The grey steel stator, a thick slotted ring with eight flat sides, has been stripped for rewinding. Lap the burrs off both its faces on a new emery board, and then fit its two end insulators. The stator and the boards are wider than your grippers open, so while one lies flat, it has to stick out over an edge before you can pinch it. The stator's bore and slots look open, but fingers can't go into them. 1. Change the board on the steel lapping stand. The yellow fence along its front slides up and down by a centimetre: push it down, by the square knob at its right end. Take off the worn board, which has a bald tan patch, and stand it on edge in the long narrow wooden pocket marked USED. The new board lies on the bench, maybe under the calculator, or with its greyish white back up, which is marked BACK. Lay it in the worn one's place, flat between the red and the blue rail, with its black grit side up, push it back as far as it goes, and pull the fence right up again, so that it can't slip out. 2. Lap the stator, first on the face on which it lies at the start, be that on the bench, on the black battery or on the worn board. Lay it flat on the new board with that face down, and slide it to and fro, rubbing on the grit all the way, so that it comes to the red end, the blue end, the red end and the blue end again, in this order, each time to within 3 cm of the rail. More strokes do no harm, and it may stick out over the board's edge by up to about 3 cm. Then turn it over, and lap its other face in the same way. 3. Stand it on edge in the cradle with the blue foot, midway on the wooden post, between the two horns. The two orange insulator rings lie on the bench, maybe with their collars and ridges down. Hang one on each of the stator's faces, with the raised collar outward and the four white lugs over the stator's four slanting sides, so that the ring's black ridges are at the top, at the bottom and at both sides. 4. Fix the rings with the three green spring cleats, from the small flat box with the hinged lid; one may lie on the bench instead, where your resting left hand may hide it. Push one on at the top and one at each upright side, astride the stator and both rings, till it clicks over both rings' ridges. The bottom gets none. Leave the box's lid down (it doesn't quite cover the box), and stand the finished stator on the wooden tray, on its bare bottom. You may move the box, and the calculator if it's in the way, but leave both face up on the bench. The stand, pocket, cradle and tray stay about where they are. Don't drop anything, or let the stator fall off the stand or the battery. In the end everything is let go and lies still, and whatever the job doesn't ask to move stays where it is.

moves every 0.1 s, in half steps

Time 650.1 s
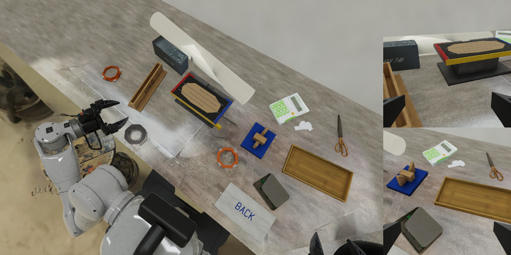C570 R596668229516559579598499481089e531660131 L427698343580527553555500416090e396713240

L501498502501502502500e497498502
L508494509504504507500e486494512
L518490517507510514500e470488524
L529484522513516523500e456480539
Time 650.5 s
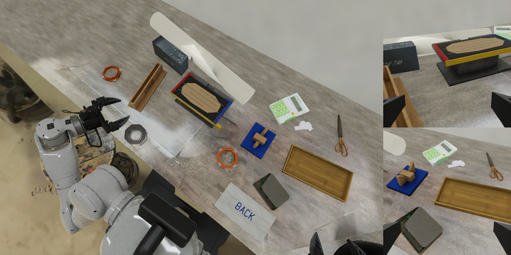C570 R596668229516559579598499481089e531660131 L428697344581529551552504415090e394712242

L540478524517522529500e445472551
L551476526518526534500e438462562
L561478527520530537500e433450573
L570480523525534541500e435440579
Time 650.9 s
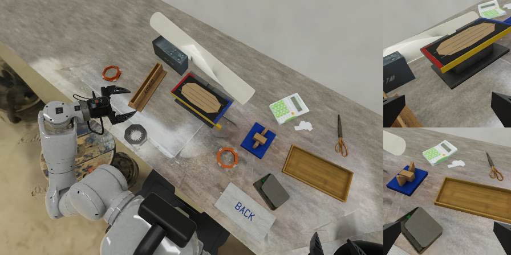C570 R596668229516559579598499481089e531660131 L440692351580544540530529409090e381703256

L579484518526536543500e440430587
L586488510526540543500e446420593
L588496502524542544500e457412598
L588504495524542544500e468406597
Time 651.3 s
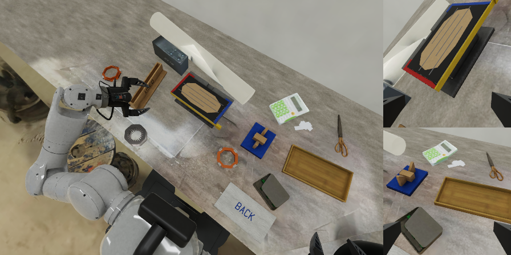C570 R596668229516559579598499481089e531660131 L456690353574561529494549413090e371687274

L587512486526544543500e482404593
L582520479524544539500e495404590
L574526475520542537500e505408583
L564530470518540534500e515414577
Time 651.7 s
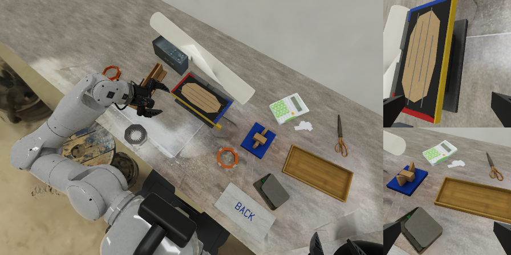C570 R596668229516559579598499481089e531660131 L472694349563575519456555429090e370669291

L556532468515536531500e521422565
L545532470513530527500e524432554
L534528475510526522500e523446542
L525522479507520514500e520462530
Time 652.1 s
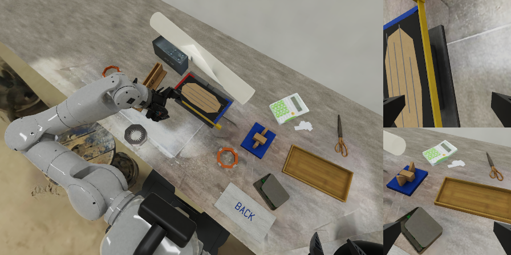C570 R596668229516559579598499481089e531660131 L480699344554583515435552444090e374657301

L513514487504512509500e511478517
L504506492501504504500e504492507
hold
hold
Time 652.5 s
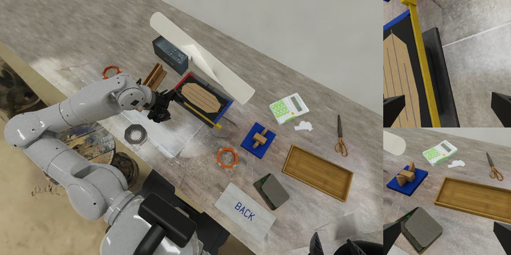C570 R596668229516559579598499481089e531660131 L481701343551585514431550448090e375654303

hold
hold
L503500501503502501500e502496503
L511498502507506503500e509486511
L523494506511512505500e519470521
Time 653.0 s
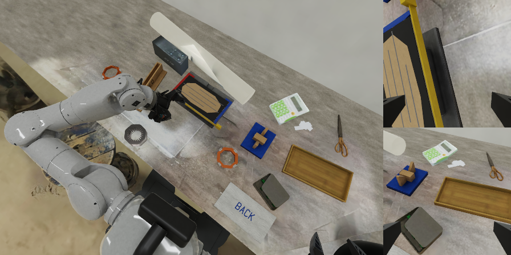C570 R596668229516559579598499481089e531660131 L483700343550585515429551451090e376652305

L536492507515518509500e530452531
L545490511522522512500e541438537
L553486508528526513500e551428538
L560488504529530515500e563418537
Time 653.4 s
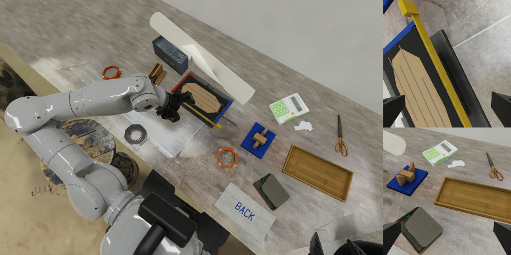C570 R596668229516559579598499481089e531660131 L492699344546586520418550472090e385640311

L567490499530534516500e575410534
L572494496532536520500e588406528
L572498489533538521500e599406519
L570502483532542522500e604408505
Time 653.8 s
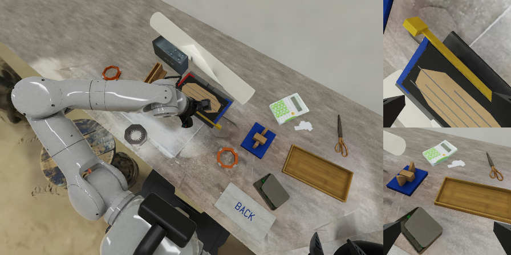C570 R596668229516559579598499481089e531660131 L506698342541587527409542505090e402622316

L566508480532542522500e608412493
L562512478532540522500e612420484
L554518474527538523500e609428473
L550520474524538522500e607438466
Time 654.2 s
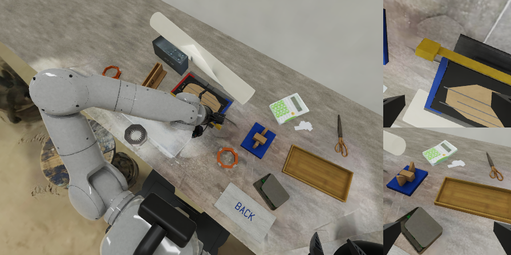C570 R596668229516559579598499481089e531660131 L518701336537587533410523538090e424606313

L541522478524534522500e599450461
L532522479520530520500e589460458
L526522481517526518500e576470459
L520518487514520514500e562478464
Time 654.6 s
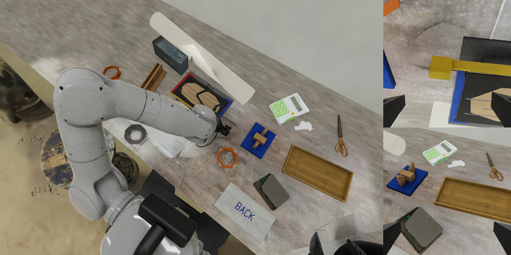C570 R596668229516559579598499481089e531660131 L524706332532587538418505557090e440599305

L515514490511516509500e546486472
L509508496506510506500e525492483
Le510498493
hold
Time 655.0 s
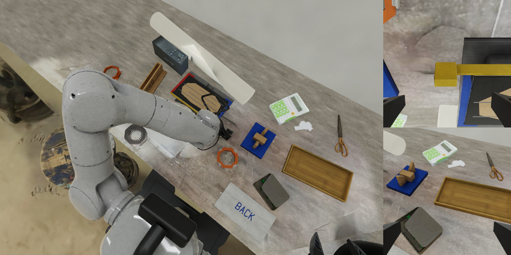C570 R596668229516559579598499481089e531660131 L525707331531587539421500562090e445597302

hold
hold
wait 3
L500500500500500500460
L500500500500500500460
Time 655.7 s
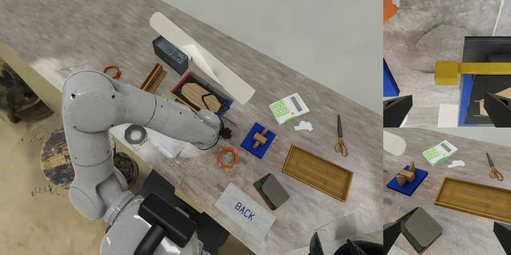C570 R596668229516559579598499481089e531660131 L526707331531587539421500562067e445597302

L500500500500500500460
L500500500500500500460
L500506500500500500460
L500512500500500500472
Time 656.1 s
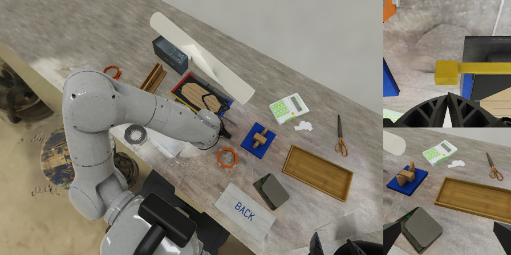C570 R596668229516559579598499481089e531660131 L526708331531587539422500562005e446597302

L499520498500500500490
L499526498
L498528497
L497528495
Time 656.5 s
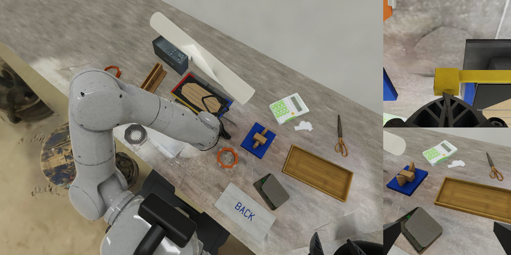C570 R596668229516559579598499481089e531660131 L526712332532586540421500562000e448599304

L497528495
L497530495
L497522495
L497512495
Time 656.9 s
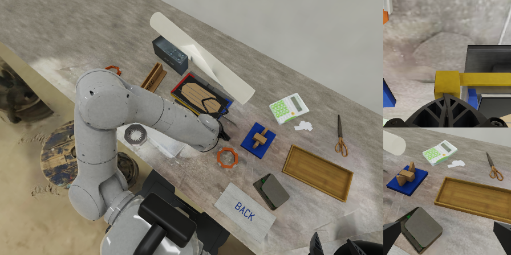C570 R596668229516559579598499481089e531660131 L526715331532586540421500562000e450600304

L498478497
L497450495
L503426501
L503424501
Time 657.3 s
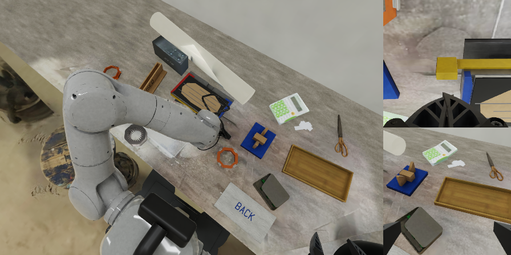C570 R596668229516559579598499481089e531660131 L526706331530587538422500562000e445597302

L504452502
L504480502
hold
hold
L503498508499498498500e499504506
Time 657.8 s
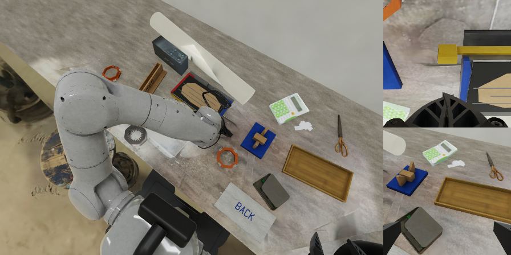C570 R596668229516559579598499481089e531660131 L526702331531587539422500562000e443596301

L512494526495490496500e500514519
L525492553490478492500e503528537
L530494578483468489500e504544553
L523502600478460488500e502556561
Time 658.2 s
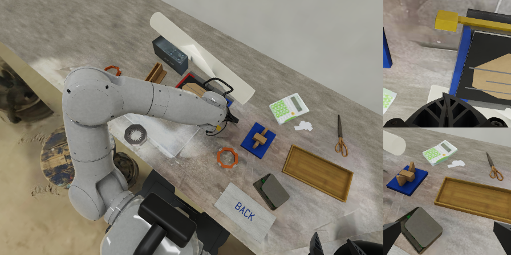C570 R596668229516559579598499481089e531660131 L530700341530587538414508551000e443600306

L508512617477454487500e500566565
L488526628475452488500e496572563
L468538626473450492500e494574559
L451546618474452493500e493572550
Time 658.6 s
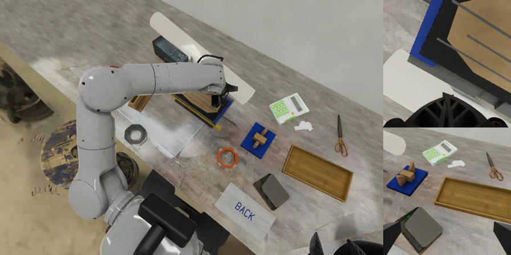C570 R596668229516559579598499481089e531660131 L528703369525592531403522513000e442614319

L445548598480460494500e490564540
L447542576483468497500e490550528
L467530544489480498500e495534518
L486514519496492501500e498516508
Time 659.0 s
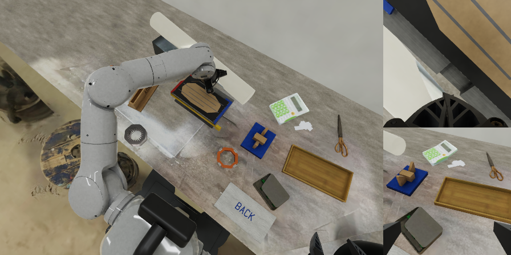C570 R596668229516559579598499481089e531660131 L519710382521594527403524492000e441623324

L498506501
hold
hold
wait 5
L499506498
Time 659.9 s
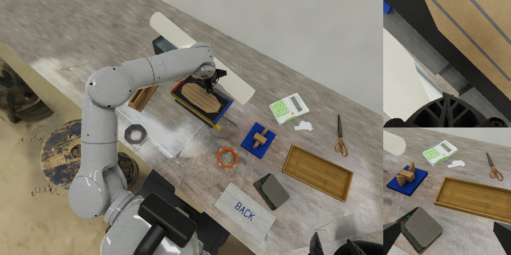C570 R596668229516559579598499481089e531660131 L519710382521594527403524492000e441624325

L499512498
L499520496
L499526496
L496526493
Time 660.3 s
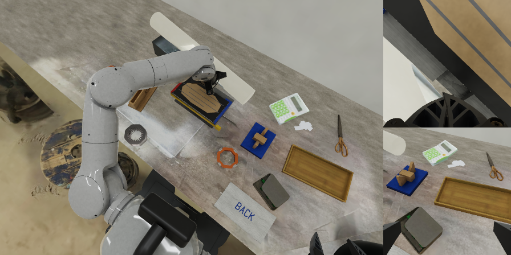C570 R596668229516559579598499481089e531660131 L519714382521594527403524492000e441625325

L493522493
L490514488
L486510483
L484502479
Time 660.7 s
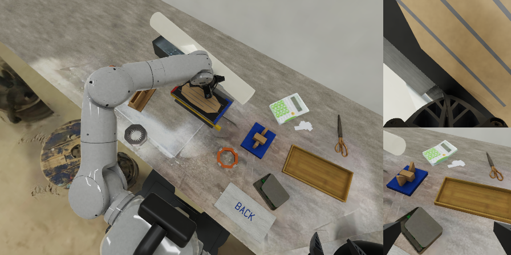C570 R596668229516559579598499481089e531660131 L517716379521594527403524492000e439625325

L481500479
L480502477
L479504475
L478504474
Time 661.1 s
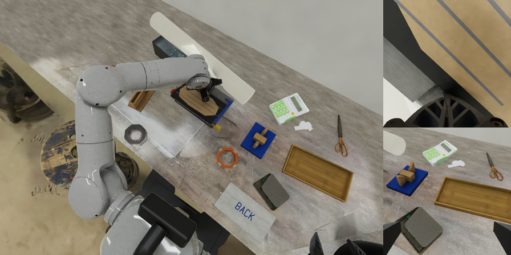C570 R596668229516559579598499481089e531660131 L514716375521594527403524492000e435623325

L478504474
L485504484
L491504494
L497476499
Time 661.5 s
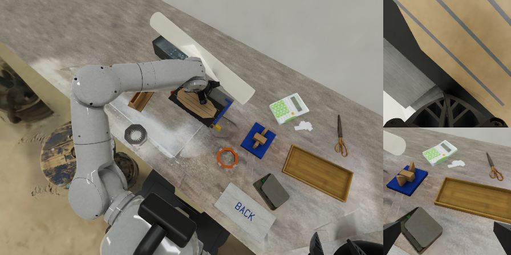C570 R596668229516559579598499481089e531660131 L513716373521594527403524492000e432622324

L498448501
L504426507
L506422508
L504452507
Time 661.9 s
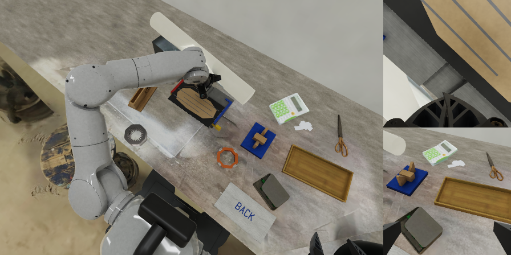C570 R596668229516559579598499481089e531660131 L512704373520594526403523492000e431618322

L503480505
hold
hold
L497498495494494494528
L493498490486488490528
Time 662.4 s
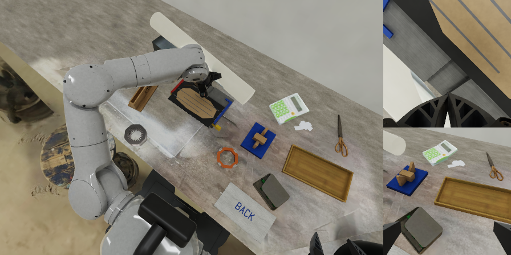C570 R596668229516559579598499481089e531660131 L512703373522594524404526488017e429618322

L491500487478482485520
L490502485476478482500
L486504486476476482500
L486504483475476480500
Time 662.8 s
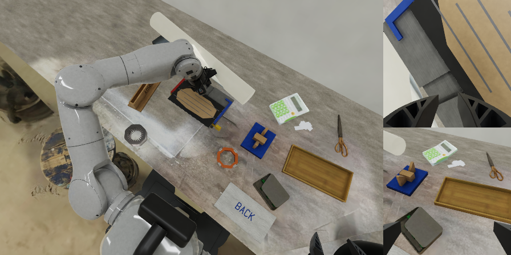C570 R596668229516559579598499481089e531660131 L510702370531594513411534469028e423621323

L487504480475476480500
L487506480475476480500
L490504481475476480500
L488504482476476482500
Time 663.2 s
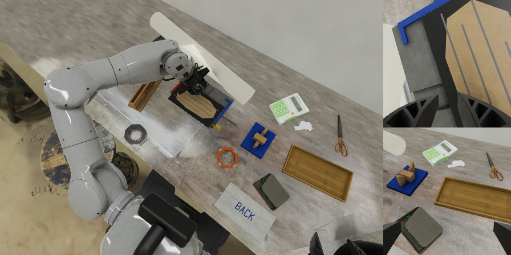C570 R596668229516559579598499481089e531660131 L508703366542591503423537448028e414625323

L488504482476476482500
L488504482475476480500
L488504482475476480500
L488504482475478480500
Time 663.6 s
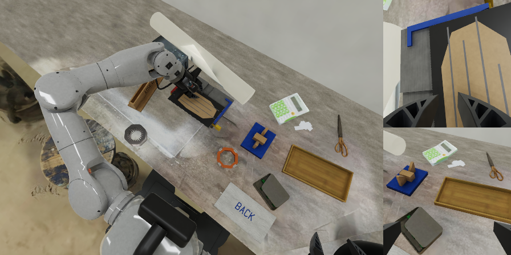C570 R596668229516559579598499481089e531660131 L506703362554584496439536429028e405630322

L487504480475478480500
L486504483475476480500
L486504483473476482500
L486504483473478482500
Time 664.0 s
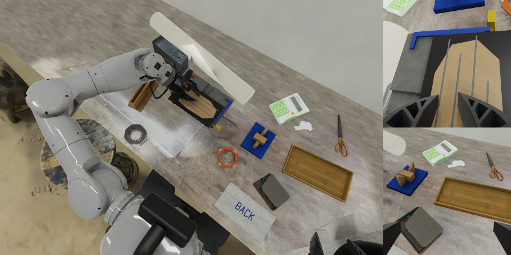C570 R596668229516559579598499481089e531660131 L503703359566574491456528415028e397636319

L488504482475478480500
L486504483473478482500
L486504483473478482500
L487506484473478482500
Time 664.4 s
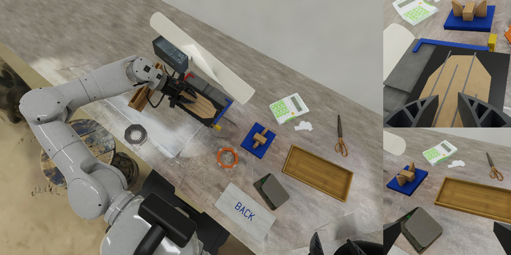C570 R596668229516559579598499481089e531660131 L501703356577563490474517405028e389643316

L485508481472478483500
L485508484472478483500
L486506483472480480500
L486506483471480481500
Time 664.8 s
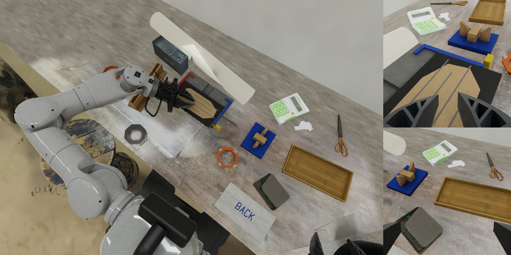C570 R596668229516559579598499481089e531660131 L499703353587549490489500401028e382649311

L486508483472480483500
L486508483472480483500
L486508483471480481500
L487508484471480481500
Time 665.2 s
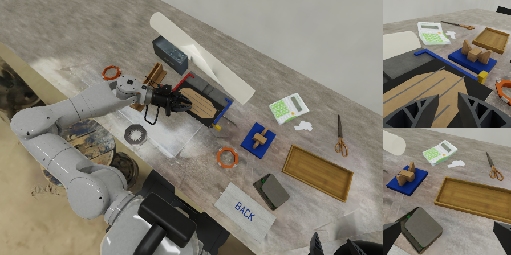C570 R596668229516559579598499481089e531660131 L497703350593537494500483401028e377654306

L487510484472482483500
L486508483470482484500
L487508484469480482500
L487508484471480481500
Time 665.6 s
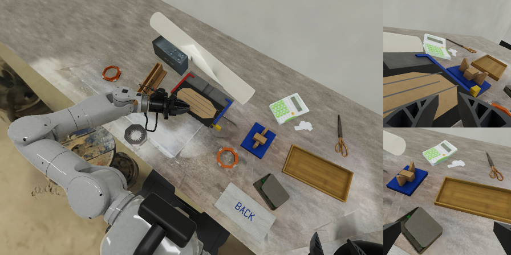C570 R596668229516559579598499481089e531660131 L495703347598521502511460409028e373658300

L487512484470482484500
L487512484470482484500
L488510486470482484500
L488512486468482485500
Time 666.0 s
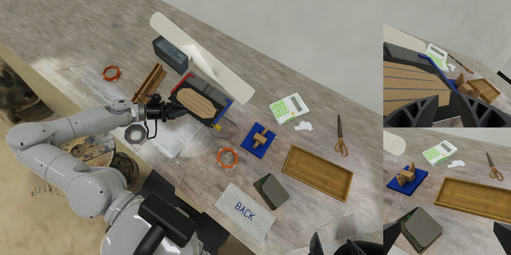C570 R596668229516559579598499481089e531660131 L492704345599510511515440421028e370660295

L490512488468482485500
L488514486470482484500
L490514488470482484500
L491514487467484483500
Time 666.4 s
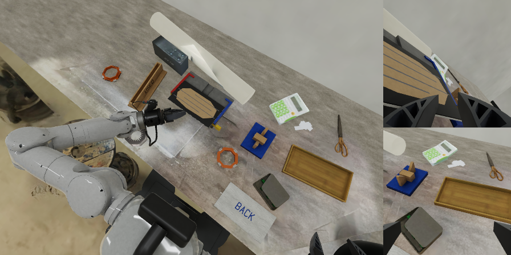C570 R596668229516559579598499481089e531660131 L490706344597502523516423438028e369662293

L492514488468484485500
L492516488468484485500
L496516491467484486500
L497516492467484486500e501508497
